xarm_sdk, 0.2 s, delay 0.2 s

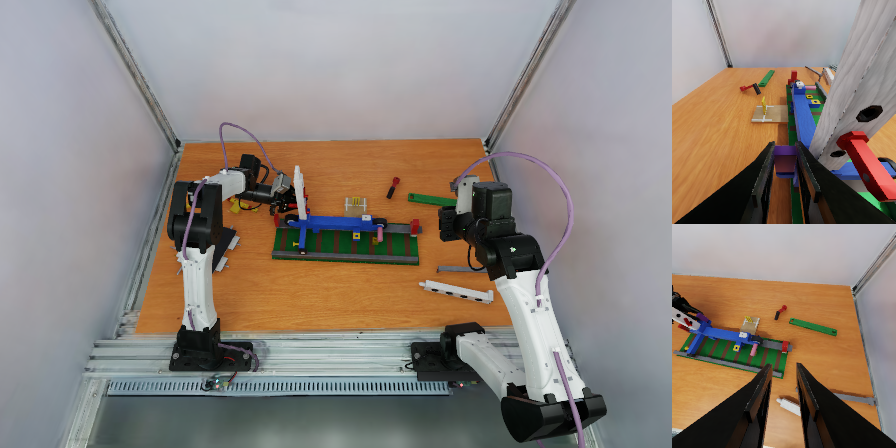R 263 -267 278, 75 12 -65, 14 -99 -1, 24. L 425 91 92, -6 -97 -25, -100 6 0, 21. Camera -173 -9 944, 52 0 -85, 0 -100 0
right.set_servo_cartesian([263.0, -266.9, 277.6, -178.9, -49.5, 7.5])
right.set_gripper_position(220)
left.set_servo_cartesian([425.5, 90.5, 91.7, 179.6, -75.7, -93.2])
left.set_gripper_position(193)

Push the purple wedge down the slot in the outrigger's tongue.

right.set_servo_cartesian([263.1, -266.8, 277.6, -178.9, -49.5, 7.5])
right.set_gripper_position(222)
left.set_servo_cartesian([424.2, 90.5, 80.9, 179.2, -75.7, -92.3])
left.set_gripper_position(87)
